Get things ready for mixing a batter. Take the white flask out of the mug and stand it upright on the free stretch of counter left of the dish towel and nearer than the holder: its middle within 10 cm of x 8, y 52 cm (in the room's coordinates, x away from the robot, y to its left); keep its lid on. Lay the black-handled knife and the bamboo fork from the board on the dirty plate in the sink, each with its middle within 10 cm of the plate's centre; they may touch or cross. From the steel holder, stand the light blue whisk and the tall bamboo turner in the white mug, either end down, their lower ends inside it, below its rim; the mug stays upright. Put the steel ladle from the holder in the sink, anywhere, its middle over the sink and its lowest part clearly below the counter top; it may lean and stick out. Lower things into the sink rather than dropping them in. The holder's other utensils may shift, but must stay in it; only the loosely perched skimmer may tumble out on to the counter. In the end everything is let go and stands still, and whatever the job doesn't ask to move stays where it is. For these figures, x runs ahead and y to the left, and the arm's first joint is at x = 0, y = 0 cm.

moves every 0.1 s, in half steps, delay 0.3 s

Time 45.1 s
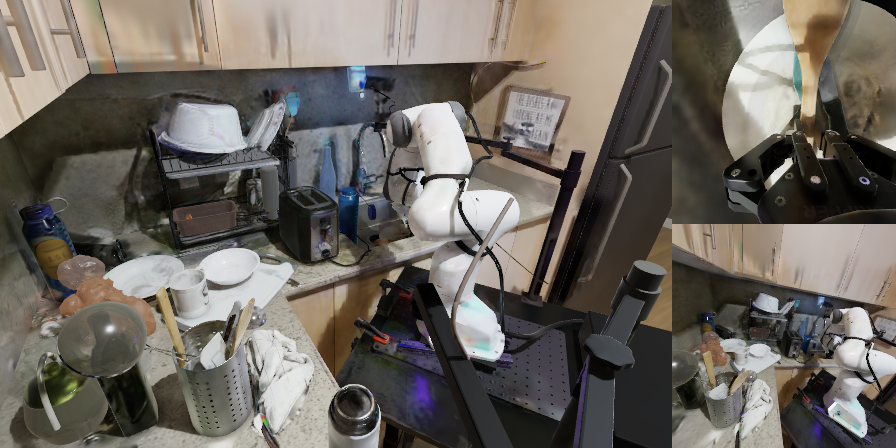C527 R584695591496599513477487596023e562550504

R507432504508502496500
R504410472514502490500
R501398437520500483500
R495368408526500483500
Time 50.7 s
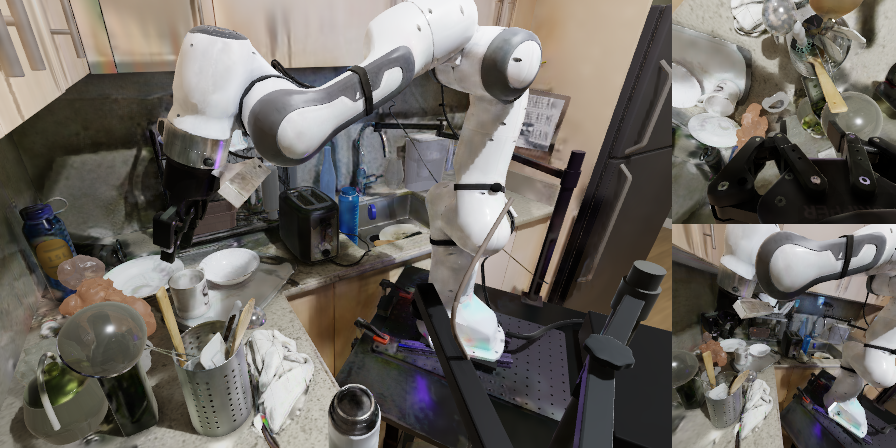C527 R431579376464593501492498400054e564506426

R519494491501492511500
R516492503500496506500
R513492504
R513490504
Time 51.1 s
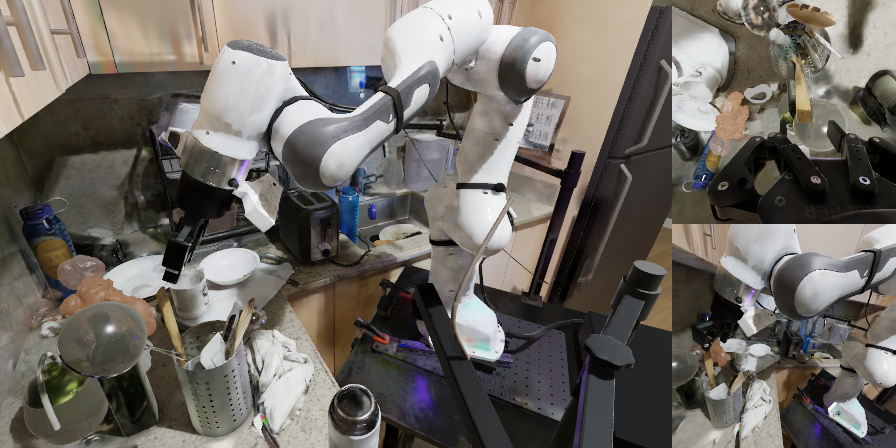C527 R436580366456590498504500400054e568506425

R513490504
R513492504
R510494503
R505498504
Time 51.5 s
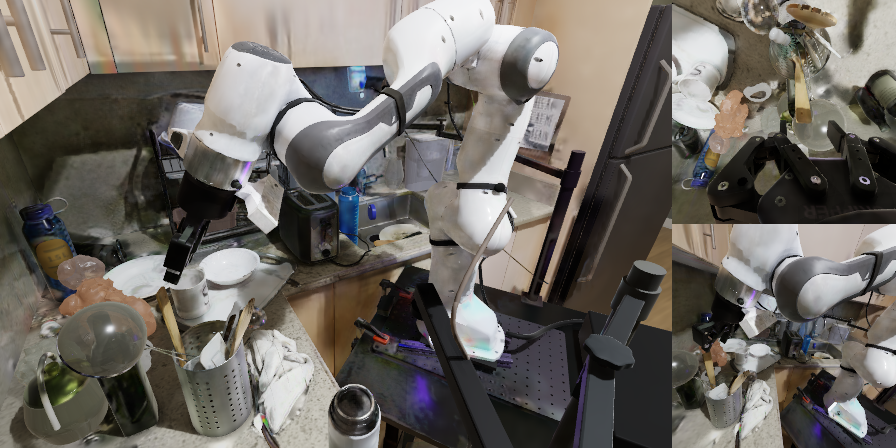C527 R436579366455589498505500400054e569505426

hold
hold
R496502499
R497502497
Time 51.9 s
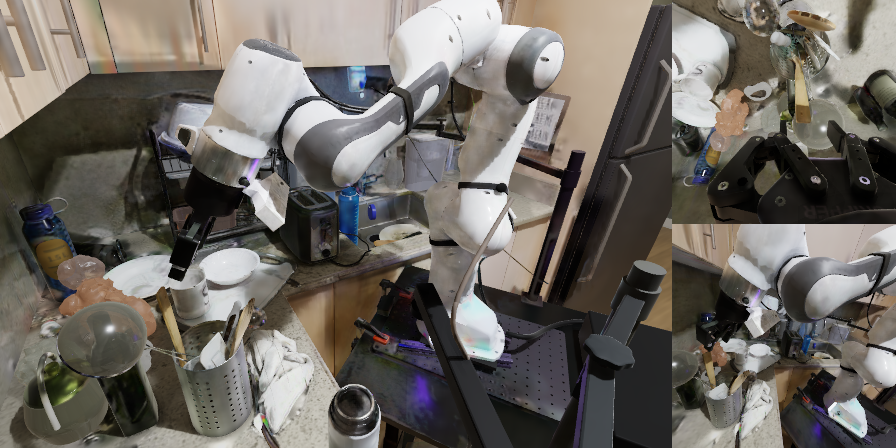C527 R438578366454589498505500400054e572505426

R497500497
R497500497
R497500497
R497500497
R496500499
R496500499
R487522494
R476544490
R464568489
R457586489
R452594493
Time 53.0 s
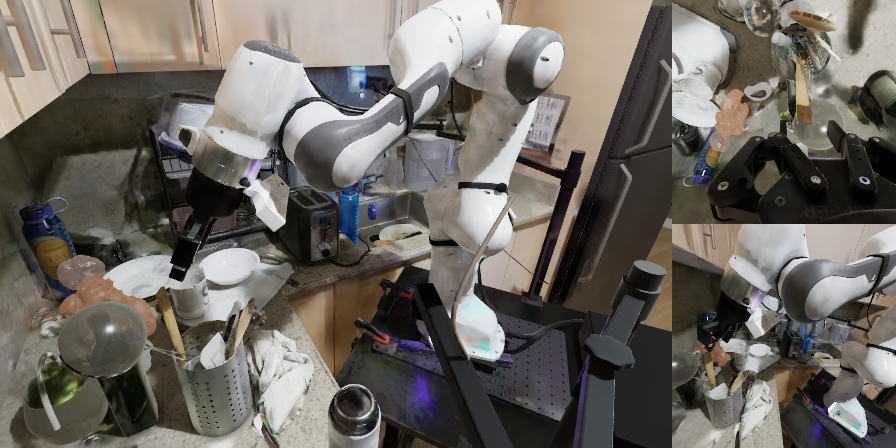C527 R437579366453588498506500400054e571505426

R451594497
R456578501
R460564500
R472536502497506501500
